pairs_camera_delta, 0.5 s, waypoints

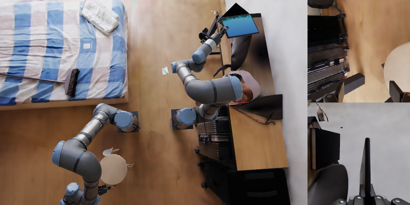R 473 -481 1222, 68 -68 28, 7 -32 -94, 10. L -344 627 1397, 74 -8 67, -66 17 74, 70. Camera 2006, 0 -17 -99

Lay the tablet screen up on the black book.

R: position x=-13 y=-94 z=+149 rotation rx=+9.2 ry=+3.7 rz=-4.0 grip=-10 | L: position x=+1 y=+1 z=+0 rotation rx=-0.2 ry=+0.1 rz=+0.2
